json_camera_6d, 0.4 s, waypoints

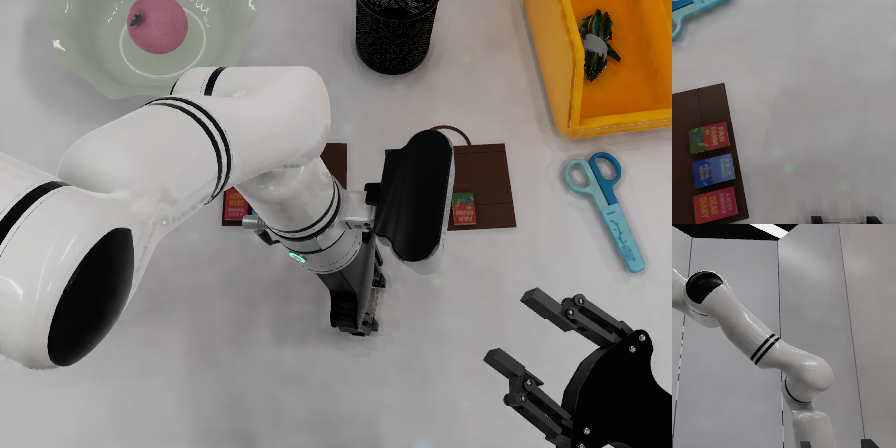R 118 69 542, -80 -60 -3, 56 -77 31, 42. L 31 70 801, 27 41 87, -18 91 -37, 31. Camera 785, 0 -37 -93
{"right": {"position": [0.118, 0.069, 0.542], "rotation": [0.206, -0.231, -0.951, 0.560, -0.769, 0.309], "gripper": 0.042}, "left": {"position": [0.031, 0.070, 0.801], "rotation": [0.946, 0.059, -0.318, -0.182, 0.911, -0.371], "gripper": 0.031}}

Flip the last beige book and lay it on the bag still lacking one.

{"right": {"position": [0.118, 0.069, 0.542], "rotation": [0.207, -0.231, -0.951, 0.560, -0.769, 0.309], "gripper": 0.042}, "left": {"position": [0.031, 0.053, 0.768], "rotation": [0.946, 0.062, -0.318, -0.181, 0.915, -0.360], "gripper": 0.024}}
